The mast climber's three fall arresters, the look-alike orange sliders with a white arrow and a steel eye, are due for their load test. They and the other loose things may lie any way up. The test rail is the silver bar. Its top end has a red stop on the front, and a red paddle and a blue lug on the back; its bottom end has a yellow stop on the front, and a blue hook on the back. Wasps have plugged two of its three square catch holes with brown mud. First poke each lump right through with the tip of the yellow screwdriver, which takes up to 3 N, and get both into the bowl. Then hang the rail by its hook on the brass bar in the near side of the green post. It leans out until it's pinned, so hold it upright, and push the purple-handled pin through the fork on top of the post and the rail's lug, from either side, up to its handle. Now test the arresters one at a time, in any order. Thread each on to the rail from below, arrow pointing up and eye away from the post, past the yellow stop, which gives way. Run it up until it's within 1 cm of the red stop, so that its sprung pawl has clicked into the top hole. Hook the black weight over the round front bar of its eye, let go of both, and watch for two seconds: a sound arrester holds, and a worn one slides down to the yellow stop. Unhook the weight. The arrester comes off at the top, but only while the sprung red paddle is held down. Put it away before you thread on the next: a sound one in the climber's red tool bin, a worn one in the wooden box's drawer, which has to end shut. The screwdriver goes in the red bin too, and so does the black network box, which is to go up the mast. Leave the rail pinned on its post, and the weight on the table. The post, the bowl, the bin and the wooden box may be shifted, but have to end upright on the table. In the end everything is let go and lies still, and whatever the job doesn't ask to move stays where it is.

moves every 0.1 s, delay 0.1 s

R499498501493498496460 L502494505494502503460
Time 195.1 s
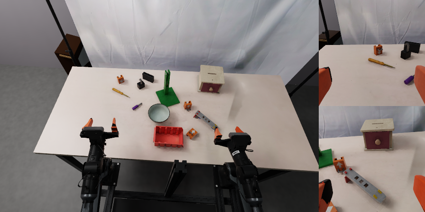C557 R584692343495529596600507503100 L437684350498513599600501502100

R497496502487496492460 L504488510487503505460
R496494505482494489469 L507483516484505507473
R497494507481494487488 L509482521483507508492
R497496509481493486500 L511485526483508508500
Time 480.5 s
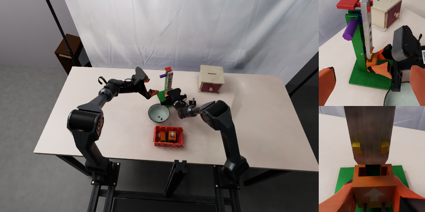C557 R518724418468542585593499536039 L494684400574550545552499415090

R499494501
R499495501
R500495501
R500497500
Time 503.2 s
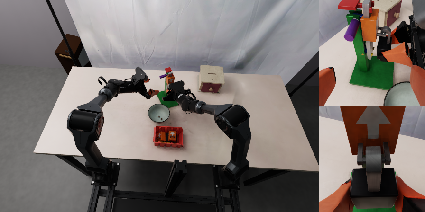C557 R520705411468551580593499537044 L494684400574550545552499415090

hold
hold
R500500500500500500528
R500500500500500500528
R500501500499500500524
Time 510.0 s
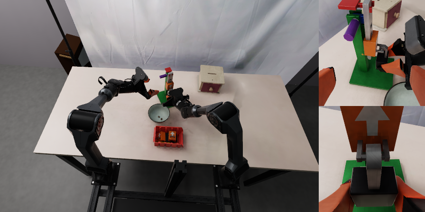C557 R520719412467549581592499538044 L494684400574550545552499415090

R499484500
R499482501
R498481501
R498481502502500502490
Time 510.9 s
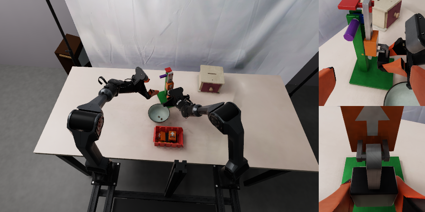C557 R521718411468553579592499538044 L494684400574550545552499415090

R498483503504500503490
R499485504504501502490
R499490504503501502490
R499493503
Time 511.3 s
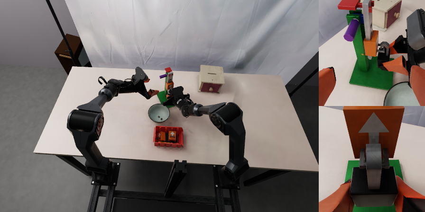C557 R521716411467552579592500539044 L494684400574550545552499415090

R499495503
R499495502
R499497502
R499498501
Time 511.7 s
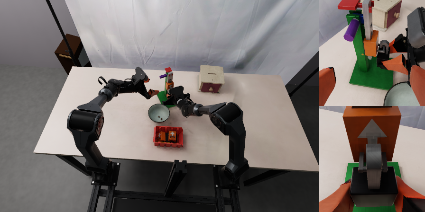C557 R521715411467550580592500538044 L494684400574550545552499415090

hold
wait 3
R501501497
R502501494499500499490
R504501490
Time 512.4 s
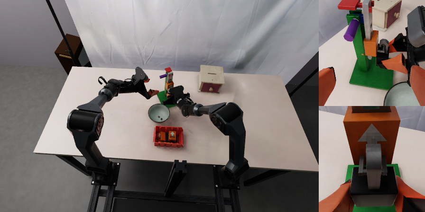C557 R521714411467549581593500538044 L494684400574550545552499415090

R505502485
R508502480
R511501476
R522503477499502499490
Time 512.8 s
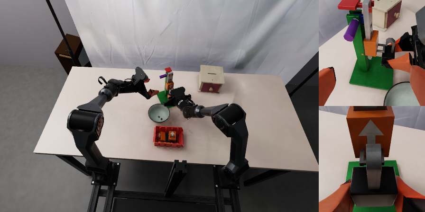C557 R522713407468550581593500537044 L494684400574550545552499415090

R532505479499504499490
R526506487499503499490
R531510492499504499490
R535512494499505499490
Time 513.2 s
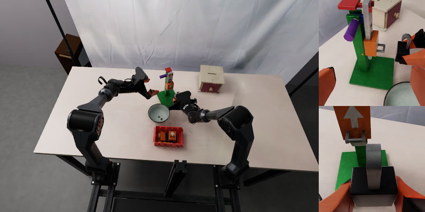C557 R530713401471550582594500534044 L494684400574550545552499415090

R538514494499506499490
R538516504499507499490
R536516515499508499490
R527514515499506499490
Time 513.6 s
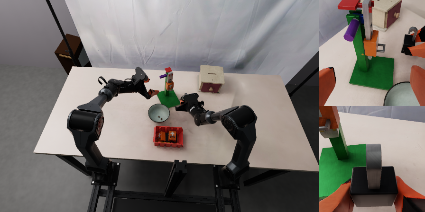C557 R542715402477549584597500526044 L494684400574550545552499415090

R522519521498506499490
R518521525498505498490
R514519524498504498490
R511523517498503498490
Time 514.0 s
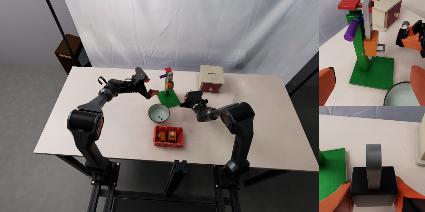C557 R550718409484549586598500518044 L494684400574550545552499415090

R508527509497501499490
R506528504497500499490
R504526501
R502522500
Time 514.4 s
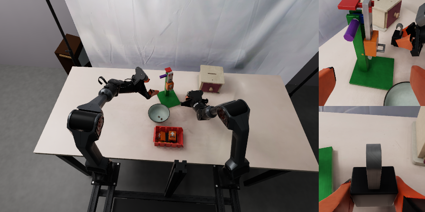C557 R552724413486550585599500516044 L494684400574550545552499415090

R501518499
R501517498
R501514498
R501514498
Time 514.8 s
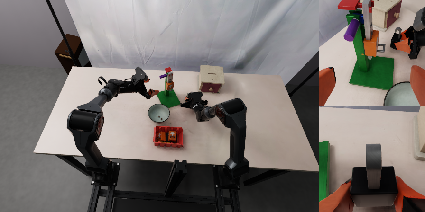C557 R552728414486550585599500516044 L494684400574550545552499415090

R501515498
R501514497
R501513497
R501512497
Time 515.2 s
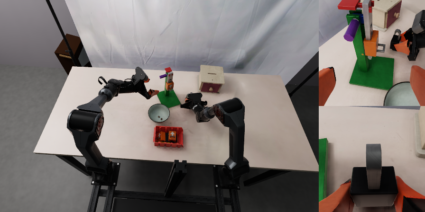C557 R552730414486550586599500516044 L494684400574550545552499415090

R501510497
R501509497
R501509497
R501509497
R501509497
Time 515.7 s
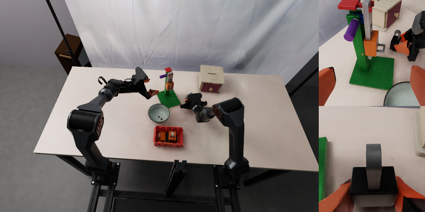C557 R552731414486550585599500516044 L494684400574550545552499415090

R501507497
R501505498499500499520
R501503498499500499520
R501502498499500499516
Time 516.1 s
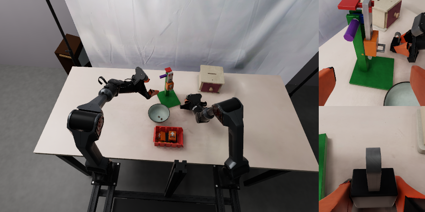C557 R552731414486549586599500516054 L494684400574550545552499415090

R502509494496500499500
R502513493495500499500
R502513493495500499500
R502512493495500499500
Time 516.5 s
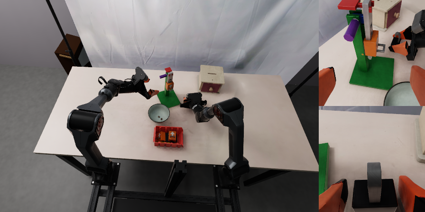C557 R552729415486547587599500516062 L494684400574550545552499415090

R502511494496500499500
R502508496497500499500
R501505498
R501503499
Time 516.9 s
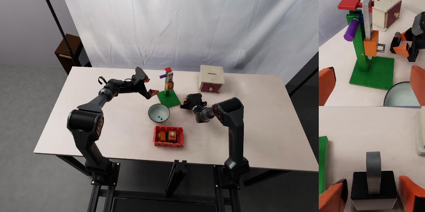C557 R552731414486550586599500516062 L494684400574550545552499415090

hold
hold
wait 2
R502493487
R504486474
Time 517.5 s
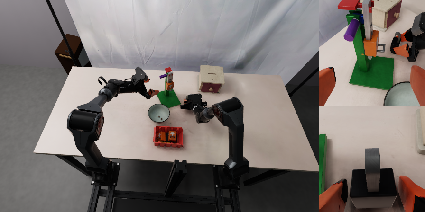C557 R553732413486551585599500516062 L494684400574550545552499415090

R503483475
R509476478503502501500
R515472478504503501500
R513476485504503501500
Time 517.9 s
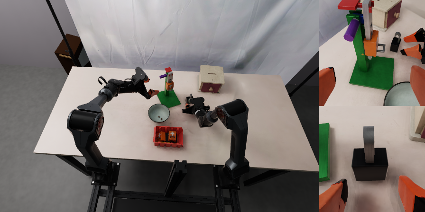C557 R555729403487554583599499516062 L494684400574550545552499415090

R521480492504505501487
R532481496504508501487
R537481497504509501493
R537481507504509501500
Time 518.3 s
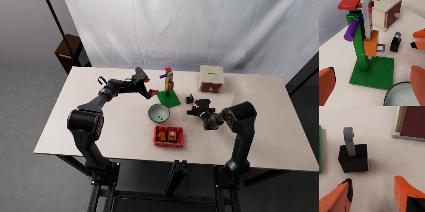C557 R563725398492554584599499510050 L494684400574550545552499415090

R536480517504510501500
R529482519504508501500
R522483524503506500500
R517484526503505500500
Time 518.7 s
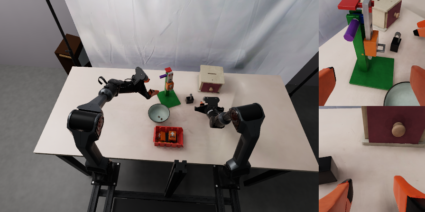C557 R575722401501552585600500498050 L494684400574550545552499415090

R514485526503504500500
R512488523503503500500
R511491519502503500500
R508494514
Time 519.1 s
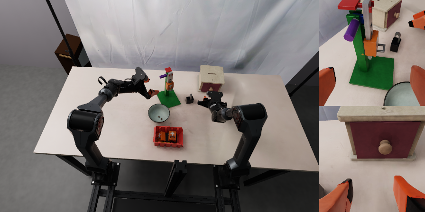C557 R581718408505550586600500494050 L494684400574550545552499415090

R506495511
R505495510501501499500
R504494510
R504494511501501499500
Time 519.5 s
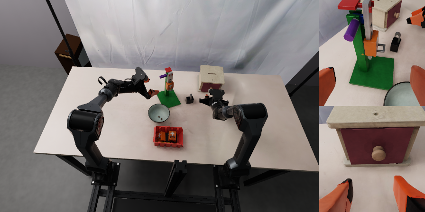C557 R583718411507550586600500492050 L494684400574550545552499415090

R505494511
R505495510501502500500
R504495507
R502496505
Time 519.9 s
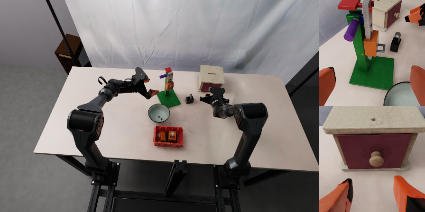C557 R584717413508550586600499491050 L494684400574550545552499415090

R501496504
R500496504
R500496504
R500496504
R500497503
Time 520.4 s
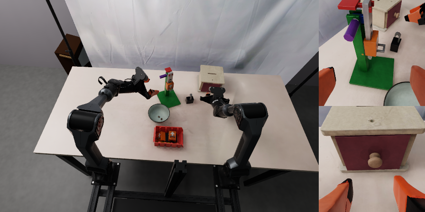C557 R585717414508550586600500491050 L494684400574550545552499415090

R500498502
hold
hold
hold
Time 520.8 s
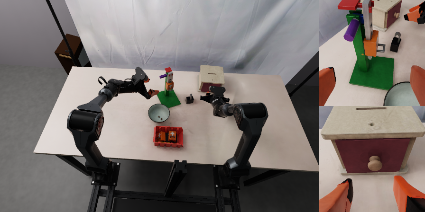C557 R585716415509550586600500490050 L494684400574550545552499415090

hold
R501506510
R502511521
R503513526
R503513525500501500500
R501510520
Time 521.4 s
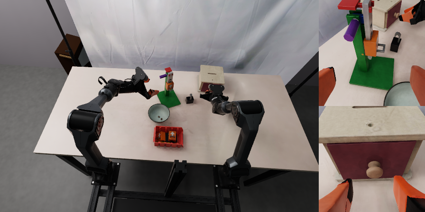C557 R586720421509550586599500489050 L494684400574550545552499415090

R501508516
R501506512
R502505509
R502503506
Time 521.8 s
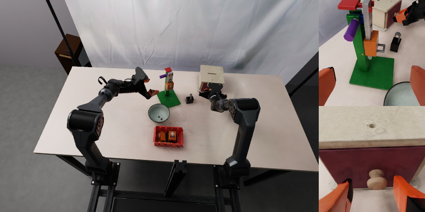C557 R586723426510550586599500489050 L494684400574550545552499415090

R502502504
R501501503
hold
hold
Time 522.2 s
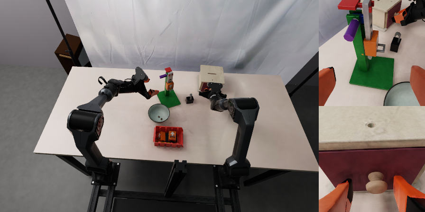C557 R586724428510550586599500489050 L494684400574550545552499415090

hold
R500499500501499500460
R501499500501500500460
R500499500500500500465
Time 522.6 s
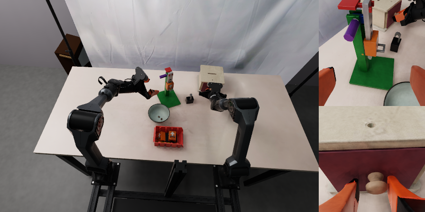C557 R586724428510550586599500489029 L494684400574550545552499415090

R499499500500499500477
R499499500500500500476
R499499500500500501476
R498500488
R497501476
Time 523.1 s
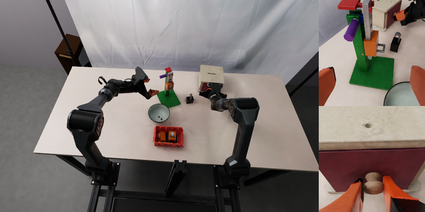C557 R587724428510550586599500489024 L494684400574550545552499415090

R496501467
R496501464
R496501465
R496501468
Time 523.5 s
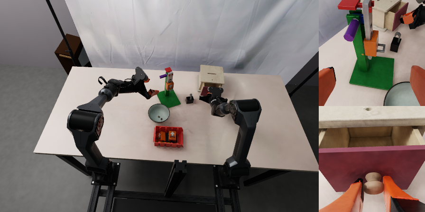C557 R586724418510550586599500489024 L494684400574550545552499415090

R497500475
R497500479
R498500481
R498500483
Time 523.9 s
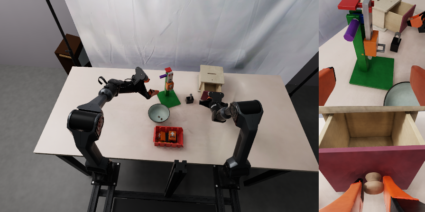C557 R585724410509550586599500489024 L494684400574550545552499415090

R499500485
R499500487
R499500487
R499500488
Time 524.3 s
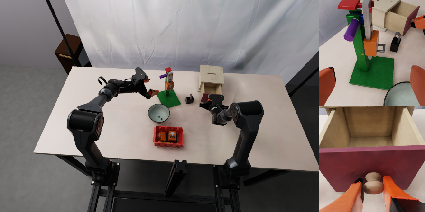C557 R584724406509550586599500490024 L494684400574550545552499415090

R499500490
R499500492
R499500492
R499499493
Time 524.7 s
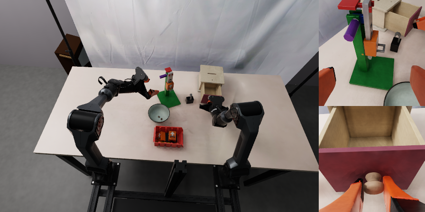C557 R584724404509550586599500490024 L494684400574550545552499415090

R499499495
R499500496
R499500496
R499499496
R499499497
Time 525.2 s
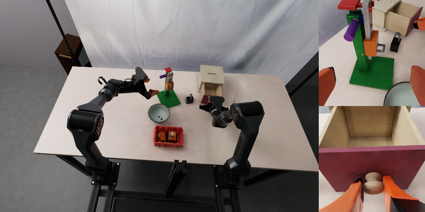C557 R584724404509550586599500490024 L494684400574550545552499415090

R499500498500500500524
R500500499500500500524
R500499499500500500519
hold
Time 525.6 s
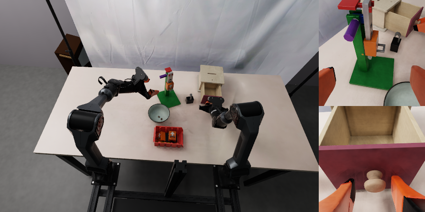C557 R583724403509550586599500490045 L494684400574550545552499415090

R501498501
hold
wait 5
R499495492 L510490507501503499460
R498490483 L520481513502506497460
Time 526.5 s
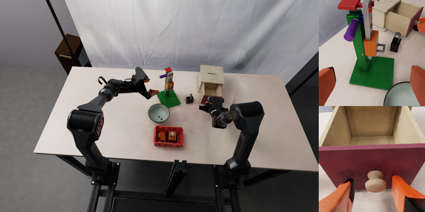C557 R583724402509550586599500490046 L495684401574550545552499415083

R497487476 L527474518503508496460
R488486478501496500500 L530475519502509496460
R480485482502494499500 L531477519502510497460
R478487486503493499500 L526482516501509498475
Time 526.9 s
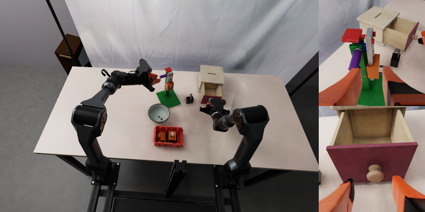C557 R582718396508548587600501490046 L502675407580544542546501411016

R471486491504491499515 L521487518500507499495
R466485494506489499515 L518492520500505500500
R463484496507488499507 L517495522499504500500
R460484499508488500500 L515498523499503500500
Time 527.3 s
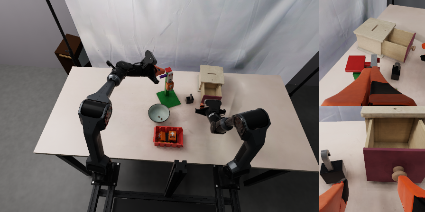C557 R572714394499544590600501501061 L509669414583541537540502408000

R459484502507488500500 L513500524
R460484504507489500500 L512502523499502501500
R459483509507489500500 L510506517
R458483513507490501500 L508509512
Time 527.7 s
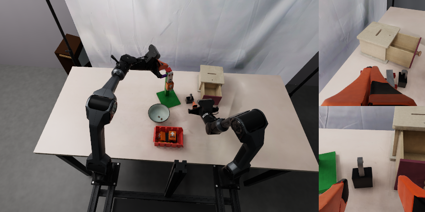C557 R559709394488538592599501513061 L513668422584541535538501407000

R458485515506491501500 L507510509
R457489514505491500500 L505510506
R457492513504491499500 L504509503
R457494511503491499500 L503508501
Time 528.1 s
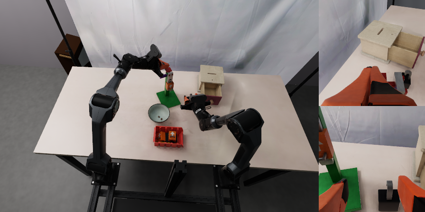C557 R546702400478529593597501523061 L514671425584542534537501407000

R461496509502492499500 L503506501
R466498506501493499500 L503505500
R472500505501495499500 L503505500
R476501504501496499500 L503505500
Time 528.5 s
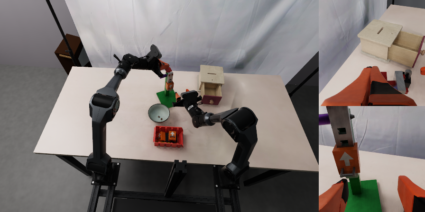C557 R533699403470524592595501531061 L514671425584542534537501407000

R480502503500496499500 L503505500
R486503502499497499500 L503504500
R488504502499497499500 L502504500
R488505501 L501503500
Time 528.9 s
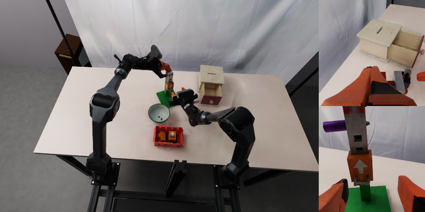C557 R528697404467522592594501534061 L515672425584542533537501407000

R488505501499498498500
R488505501500497498500
R488504501500497498500
R490505501
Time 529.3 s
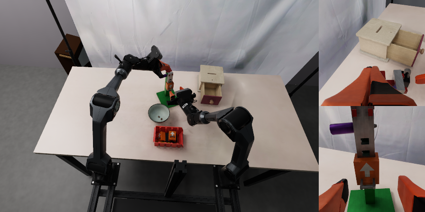C557 R525696405465522591593501535061 L515673425584543533536500407000

R492504501
R494506500
R496507500
R497507500
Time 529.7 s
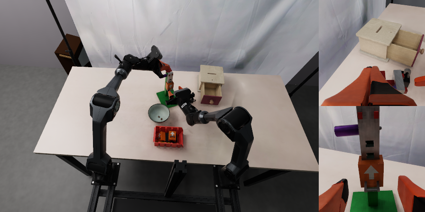C557 R524696405464521591593500536061 L515673425584543533536500407000

R497507500
R497507500
R497505500
R498503500
hold
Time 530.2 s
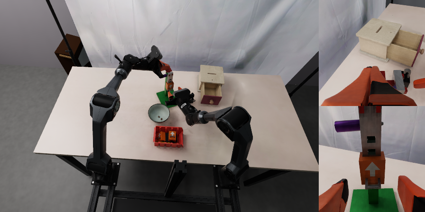C557 R523697405464523591593500537061 L515673425584543533536500407000

hold
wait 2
R495502511
R491505522
R490506526
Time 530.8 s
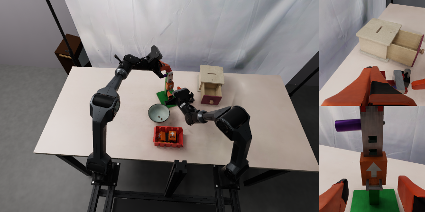C557 R522698407464523590593500537061 L515673425584543533536500407000

R492506525
R495505521
R496504518
R498503514 L500502501501501500500
